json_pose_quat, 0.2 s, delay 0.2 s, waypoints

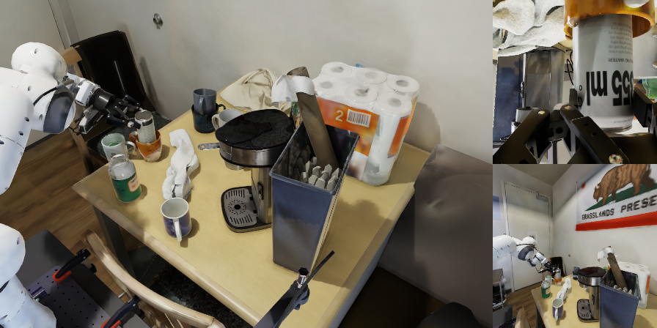R 617 296 162, 38 -84 -38, 91 42 -1, 55. Camera 11 -627 936, 58 46 -68, 62 -78 0
{"arm": {"position": [0.617, 0.296, 0.162], "rotation": [0.467, 0.444, 0.701, -0.305], "gripper": 0.055}}

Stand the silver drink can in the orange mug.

{"arm": {"position": [0.625, 0.302, 0.142], "rotation": [0.481, 0.441, 0.692, -0.308], "gripper": 0.017}}
